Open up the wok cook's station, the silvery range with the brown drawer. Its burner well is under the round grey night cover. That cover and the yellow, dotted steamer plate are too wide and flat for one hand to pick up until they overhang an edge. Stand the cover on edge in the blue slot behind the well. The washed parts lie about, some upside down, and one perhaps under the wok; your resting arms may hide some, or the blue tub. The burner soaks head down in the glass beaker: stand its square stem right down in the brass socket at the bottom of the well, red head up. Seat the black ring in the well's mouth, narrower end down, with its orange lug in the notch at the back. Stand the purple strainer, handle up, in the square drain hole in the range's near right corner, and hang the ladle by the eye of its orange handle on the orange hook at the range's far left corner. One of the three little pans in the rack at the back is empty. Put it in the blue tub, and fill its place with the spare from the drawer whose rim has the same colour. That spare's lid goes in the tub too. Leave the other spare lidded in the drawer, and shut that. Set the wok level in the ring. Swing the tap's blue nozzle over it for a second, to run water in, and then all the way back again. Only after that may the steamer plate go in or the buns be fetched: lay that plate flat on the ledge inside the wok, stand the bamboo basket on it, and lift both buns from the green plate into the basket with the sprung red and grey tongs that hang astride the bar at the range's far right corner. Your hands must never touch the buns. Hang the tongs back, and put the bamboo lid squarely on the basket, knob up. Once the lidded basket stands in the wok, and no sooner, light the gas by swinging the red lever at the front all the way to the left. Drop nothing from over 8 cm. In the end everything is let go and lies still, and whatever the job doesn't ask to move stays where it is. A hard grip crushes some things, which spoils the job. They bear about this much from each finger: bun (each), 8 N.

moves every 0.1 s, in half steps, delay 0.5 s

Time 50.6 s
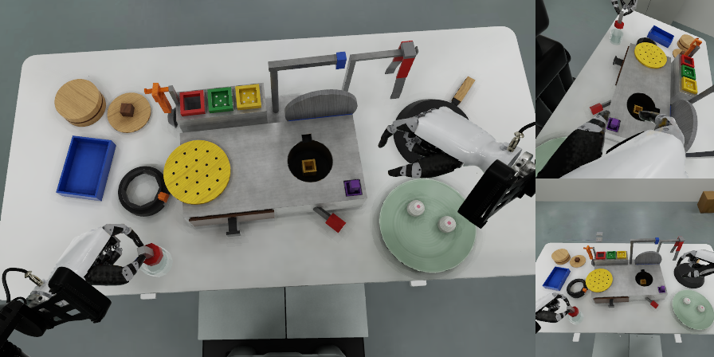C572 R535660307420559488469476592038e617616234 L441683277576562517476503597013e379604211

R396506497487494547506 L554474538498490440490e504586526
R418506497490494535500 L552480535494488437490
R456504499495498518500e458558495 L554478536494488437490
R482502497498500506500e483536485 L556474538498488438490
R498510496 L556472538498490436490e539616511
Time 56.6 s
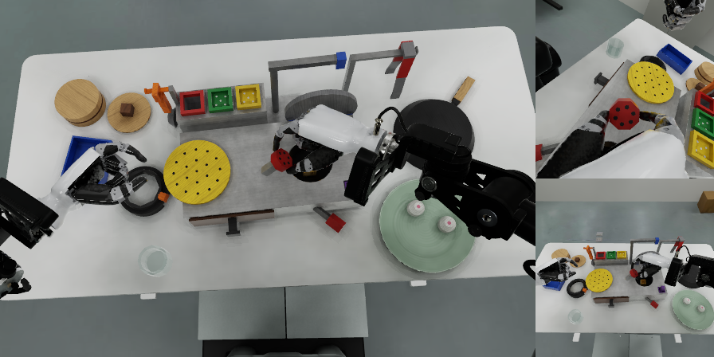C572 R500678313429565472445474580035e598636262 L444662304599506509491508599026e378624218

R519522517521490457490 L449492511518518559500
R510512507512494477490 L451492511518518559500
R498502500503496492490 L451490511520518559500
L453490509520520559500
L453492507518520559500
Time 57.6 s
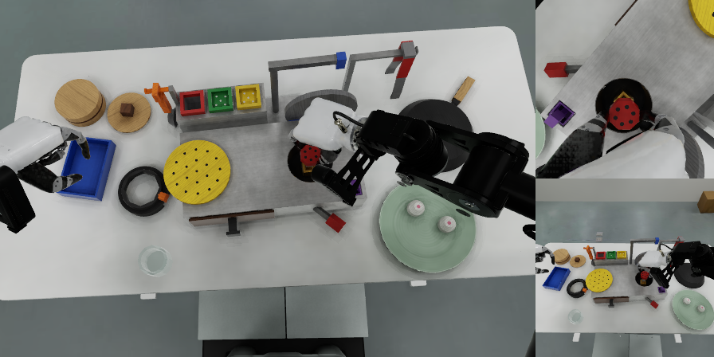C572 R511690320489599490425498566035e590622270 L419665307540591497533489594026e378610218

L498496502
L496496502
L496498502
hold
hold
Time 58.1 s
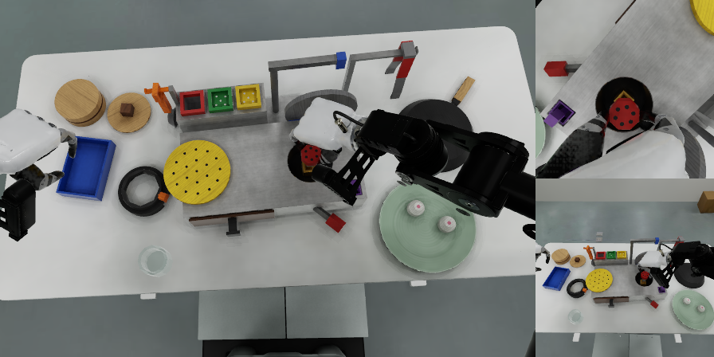C572 R511691320489599490425498566035e590622270 L413664307516599502544491590026e379609218

hold
R498512498
R496522498500496500490
R496526498
R498522498
R498520498
R500522498
R498520498
R498518498
R498510498
R498504498
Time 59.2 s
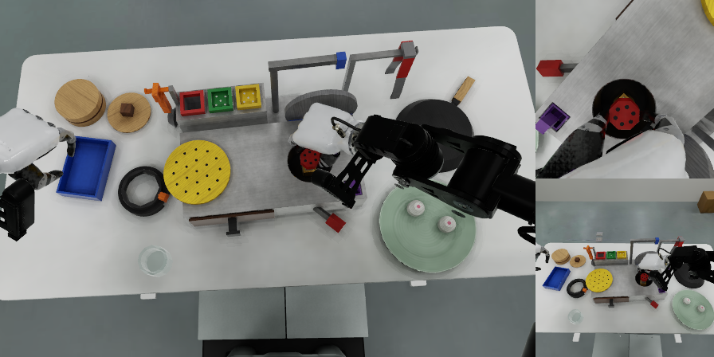C572 R511696320490599490424499565035e589624270 L413664307516599502544491590026e379609218

hold
hold
R500500498500500500523
R500500498500500500523
R498500498500500500519
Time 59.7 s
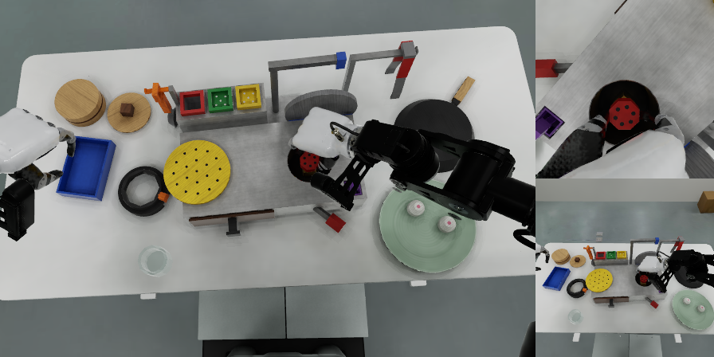C572 R511699320490599490424499565035e588626270 L413664307516599502544491590026e379609218

R500500502500500500505
hold
hold
hold
hold
hold
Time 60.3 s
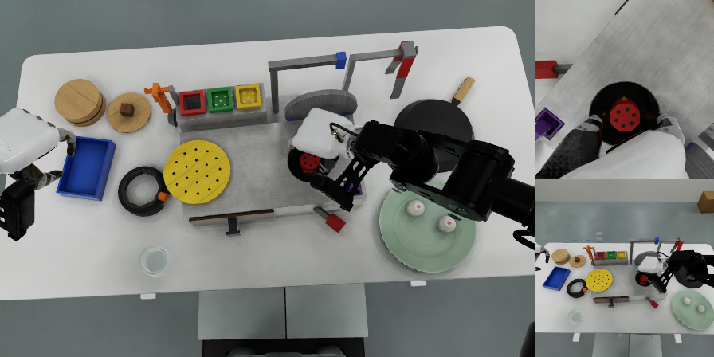C572 R511699319490599490424499565048e588626270 L413664307516599502544491590027e379609218

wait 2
R500474500 L522510493500506498500
R500450500 L543518487500512494500
R510434499502502500500 L574536477499522490500
R522436495 L594546472499528488500
R561444488504512502500 L608552467499532488500
R595450480504520502500 L611552465499532488500
R622456476502524502500 L611554465499534486507
R626454474504524502500 L613552465499534486507
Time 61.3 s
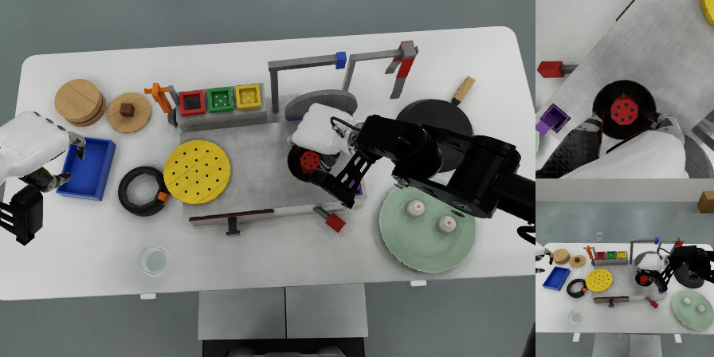C572 R511694319490599490424499565048e590623269 L418666306518598502548489587027e379610218

R628454474504524502500 L615552465499532486505
R626454472504524502500 L615550465499534486500
R626452474504526502500 L611550465499532486500
R626452472504526500500 L608546467499530486500
R624454472504526500500 L590536472499526488500
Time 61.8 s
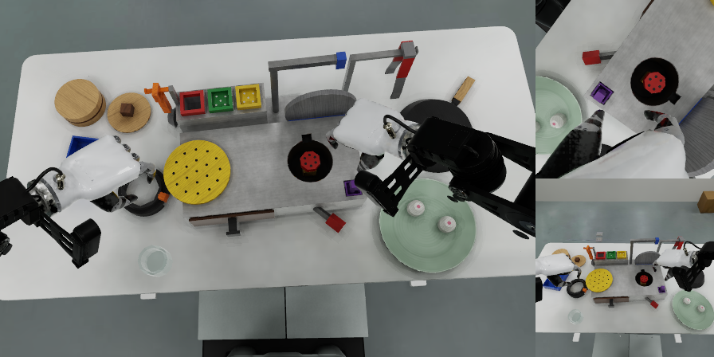C572 R529681315487599493432496573049e604615257 L443678299527596497568483571029e379618225

R622454472504524502500 L572528477499520492500
R600462478502520502500 L539514489500512496500
R583470485502518500500 L516502495
R543484491502510500500 L504498498
R518492497 L504498496
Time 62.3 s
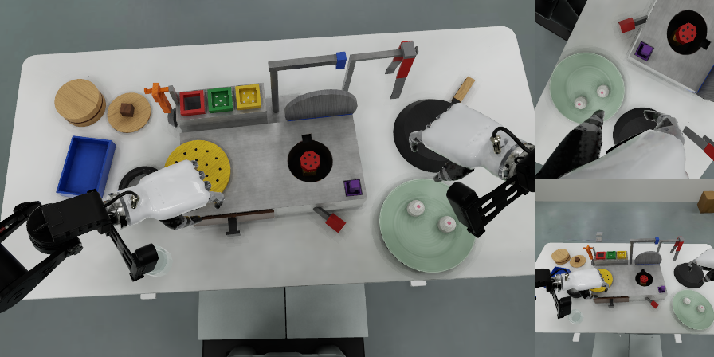C572 R559670308485599499448493585049e617607232 L468690292535593490582475551030e384632235

L504500498
hold
hold
hold
hold
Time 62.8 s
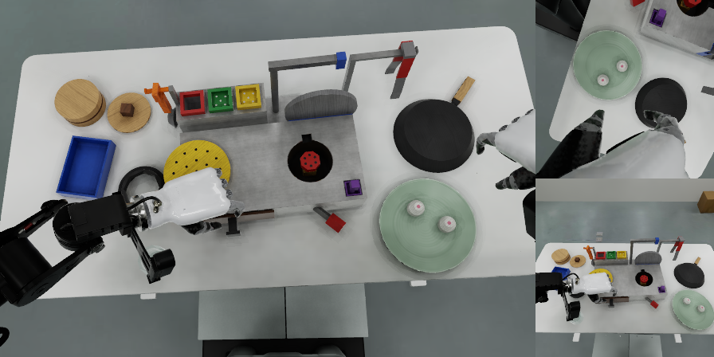C572 R577663303484599502459491591049e619604215 L475692290537592487585472546030e387636239

L502506498513510513500
L502514498528522524500
L504516498536528530500
L504518500540530533500
L506524498538528531500
L506528498534526528500e514478531
L504534498519516517500e514480529
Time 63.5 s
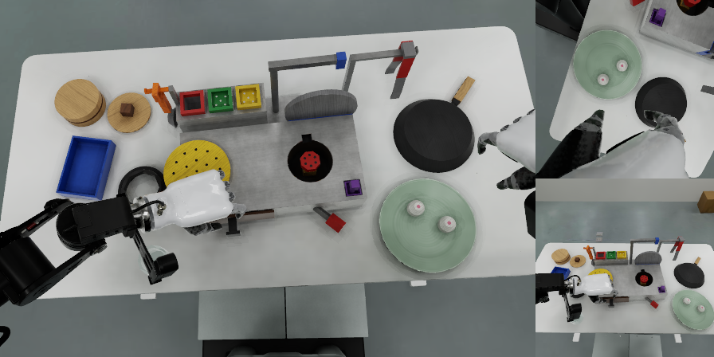C572 R577663303484599502459491591049e619604215 L475694290530595491589475539030e388635240

L504534504508506505500
L502528504
L500522498
L500510500500498500467e505486512
L500502502500498500467e503484510
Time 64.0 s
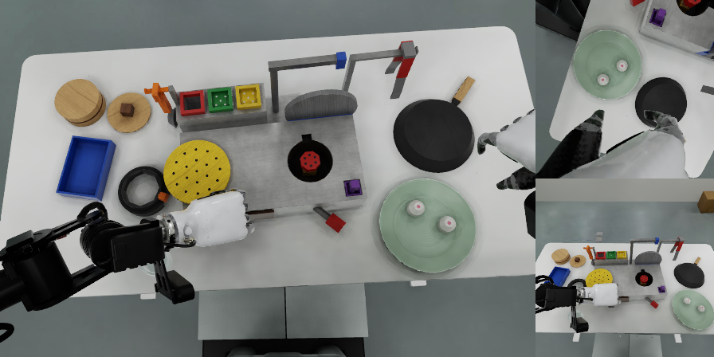C572 R577663303484599502459491591049e619604215 L475701289505598518599493511030e390633245

L502496504502500500488
L502496504502500500488
L502496504500500500488
L502496504
L502496504
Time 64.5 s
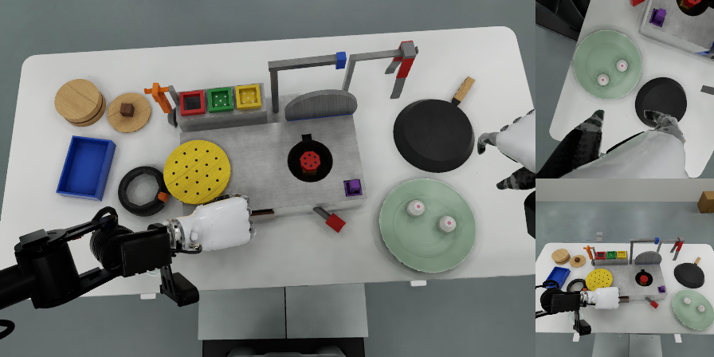C572 R577663303484599502459491591049e619604215 L475707289504598519599494510016e392632248

L502496504
L500496504
L500496502
L502496502
L502496502
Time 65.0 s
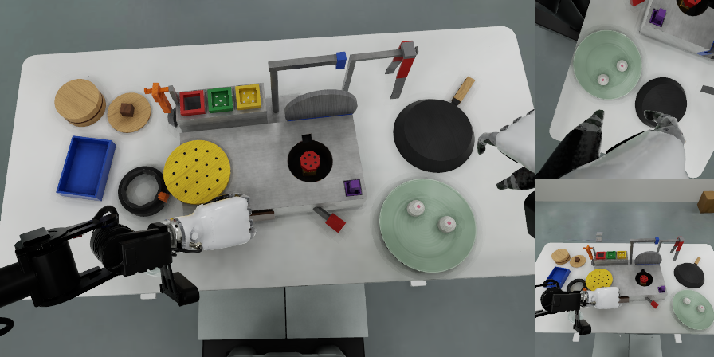C572 R577663303484599502459491591049e619604215 L475707289504598519599495510016e392631249

L500496502
L500498502
L500498502
L500498502
L500498502
hold
L503498480
L505498456
L508498440
L508498434e492478497
L508498432e496472504
L509498430
L508498434
L508498438e511476521
L504498464502502500524e511480519
L503498488502502500524
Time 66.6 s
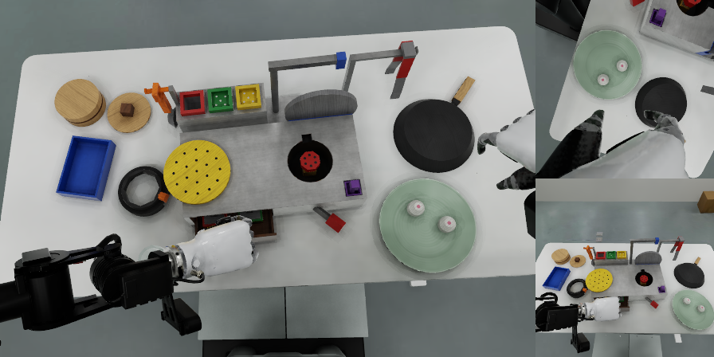C572 R577663303484599502459491591049e619604215 L476707277503598519599495511016e391629247

L502498498502502500516
L495510492498502502505
L495510490
L493512489
L493510491
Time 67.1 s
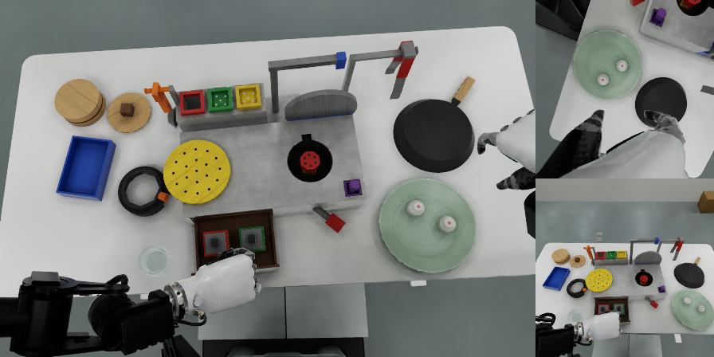C572 R577663303484599502459491591049e619604215 L478706265504598520599494510023e392625250

L496506496
L498504498
hold
hold
hold
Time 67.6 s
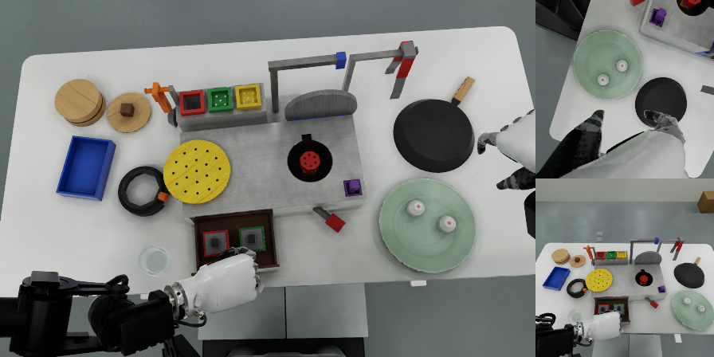C572 R577663303484599502459491591049e619604215 L478706265505598520599493509030e392624250

hold
L500478500
L500456500
L488446523492498499500
L477452545484498501500e494432494
L461462578478496501500e500436498
L454472593472496502500
L458480587476494502500
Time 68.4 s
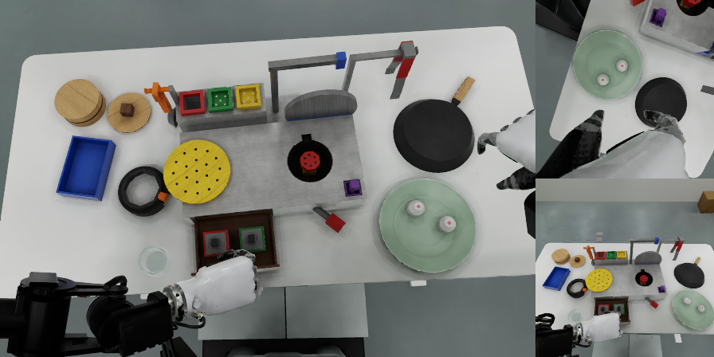C572 R577663303484599502459491591049e619604215 L478704264504598519599494509031e391623249

L472484566482496501500
L488490533490498499500
L499494514
L504496500
L504496502
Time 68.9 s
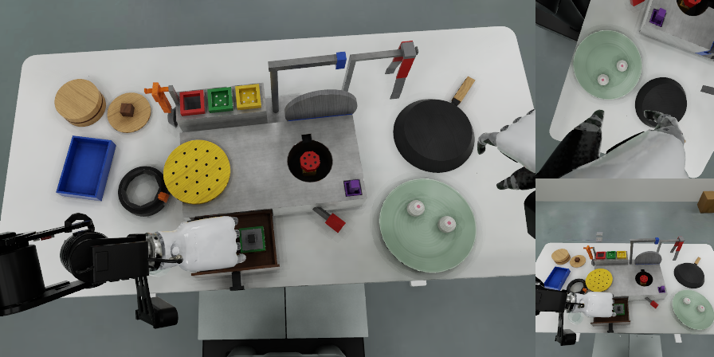C572 R577663303484599502459491591049e619604215 L470696276503600497599497512031e391611248

L504496502
L502496502
hold
hold
hold
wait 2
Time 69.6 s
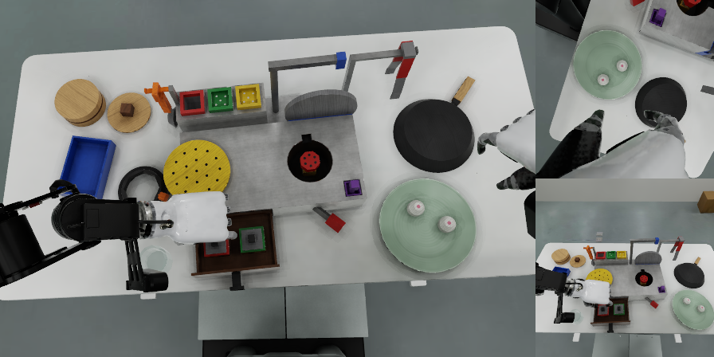C572 R577663303484599502459491591049e619604215 L467694282503599490599498514031e392610250

L500518500
L498536502
L498544498
L498538496500500500500
L500528496
L498522494
L500512496500500502467
L498508496500500502467
L500504496500502502490
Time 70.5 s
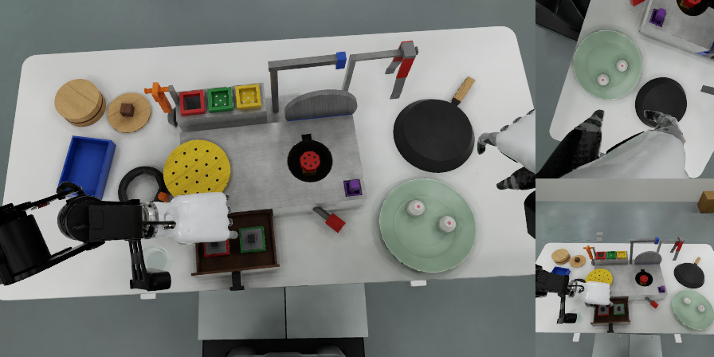C572 R577663303484599502459491591049e619604215 L467699283504600491599497514031e393613252

L500504496500502500492
L500504496500502500492
L498504496498500500492
L498504498
L498504498
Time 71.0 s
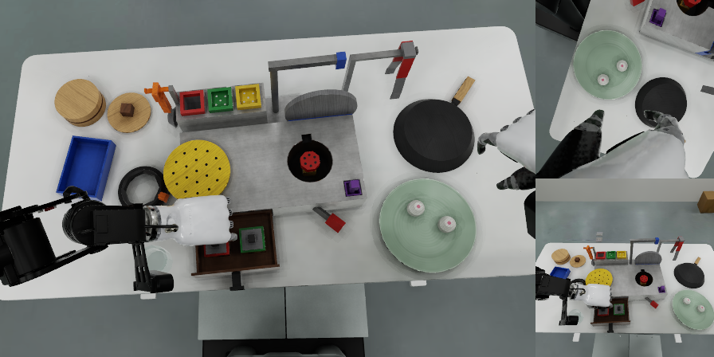C572 R577663303484599502459491591049e619604215 L467702283504600492599497514012e394615252

L498504498
L498504498
L498504498
L498502498
L498502498
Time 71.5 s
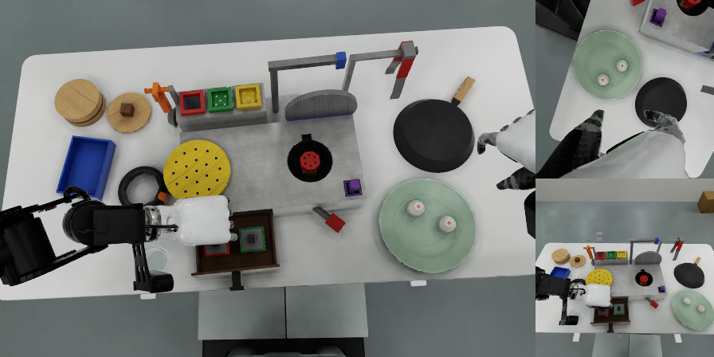C572 R577663303484599502459491591049e619604215 L467702283504600492599497514012e394614252

L498504498
L498504498
L498504498
L498502498
L498502498
L498504498
L498478498
L498452498
L479432517502490500492
L458430535504480500492
L428440553504468498492
L410450564504462498492
L395470573504456498492
L395484573504456498492
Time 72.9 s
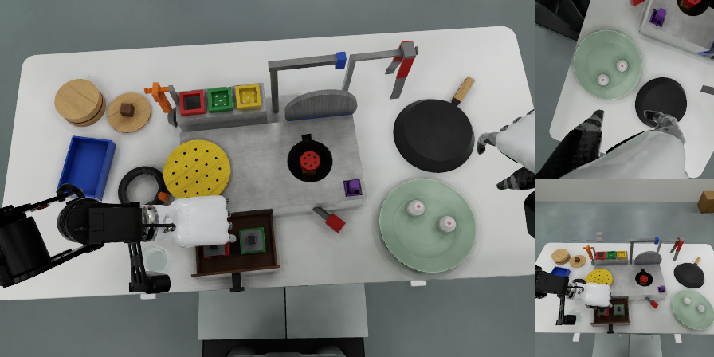C572 R577663303484599502459491591049e619604215 L466697282503599490599498515012e392612250

L395506567502456498492
L398522565502456500492
L398534563502456500492
L400536564502458498492
L402540562500460498492
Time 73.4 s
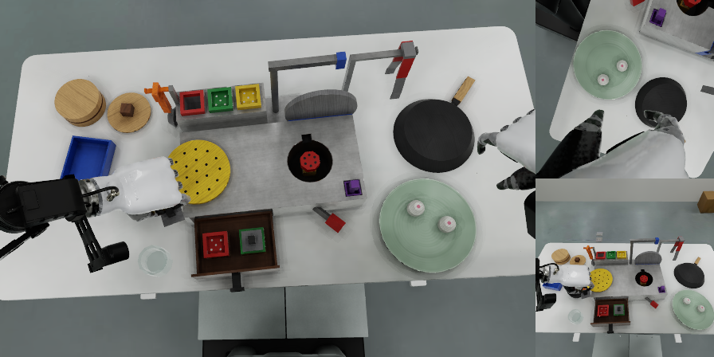C572 R577663303484599502459491591049e619604215 L447687296506600493590497543012e386606240

L402540562502460500492
L408538560502460500492
L410536558502460500492
L431528550502468500492
L447524539500476498492
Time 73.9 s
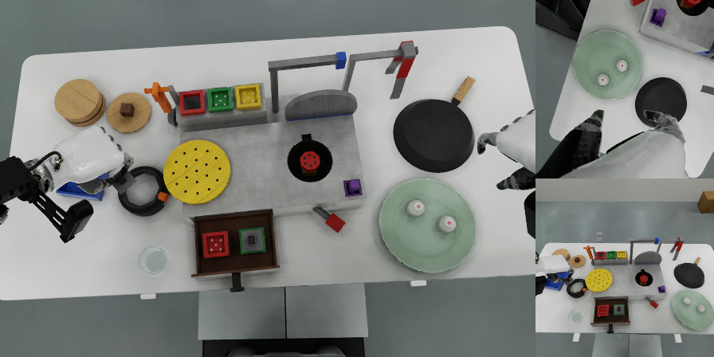C572 R577663303484599502459491591049e619604215 L421693312509600497568496573012e385610238

L474512522500488498492
L493504508
L504496502
L502496502
L500496504
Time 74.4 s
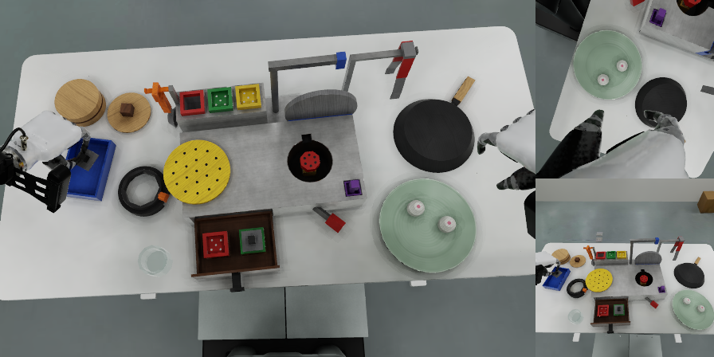C572 R577663303484599502459491591049e619604215 L399702326509600501541495591012e387617244

L500496504
L500496504
hold
hold
hold
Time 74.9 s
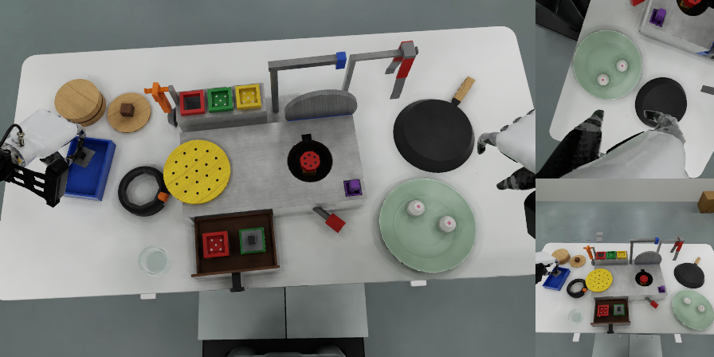C572 R577663303484599502459491591049e619604215 L397703327510600501538495592012e388619246

L498518500
L498540498
L503544492496500498492
L504532494
L504514498500500500524
L504508498500500500524
L502504496498500500515
L500504496498500500505
L502502498
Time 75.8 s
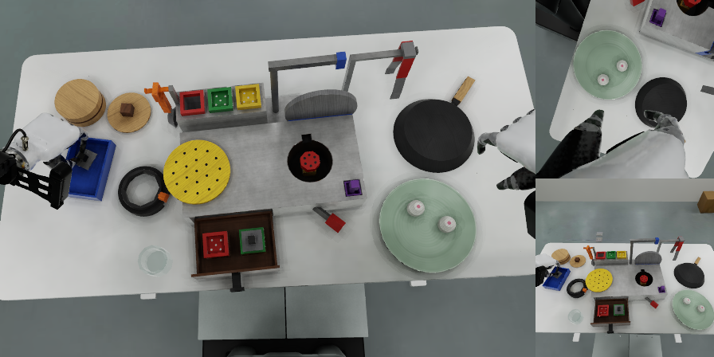C572 R577663303484599502459491591049e619604215 L397708327510599502538495593012e389622247

L502502498
hold
hold
hold
hold
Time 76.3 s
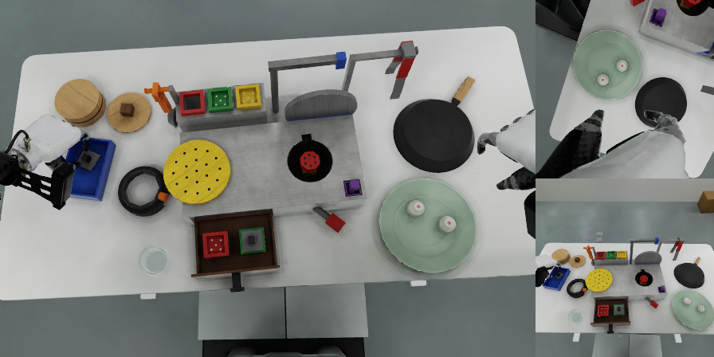C572 R577663303484599502459491591049e619604215 L397709327510599501537495593026e389623247

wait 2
L500478500
L500454500
L505432508502498504500
L513426511504496506500
L537412518503496508516
L549400523503494512516
L566392530505494514515
L568394531505494516510
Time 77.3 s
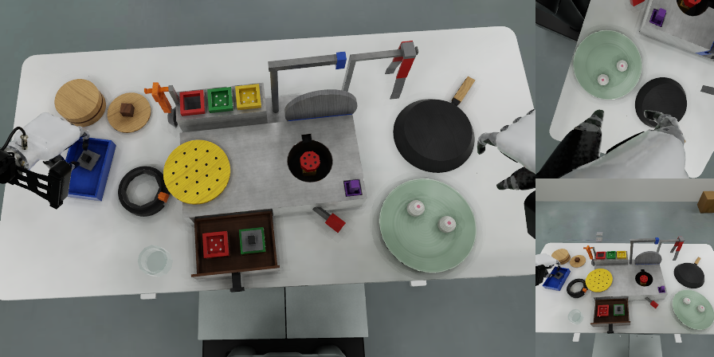C572 R577663303484599502459491591049e619604215 L398704327510599500537496593026e389619246

L582406533505492516507
L594416538505492518500
L610438539503492520509
L616454542503490522509
L622490542500492524512
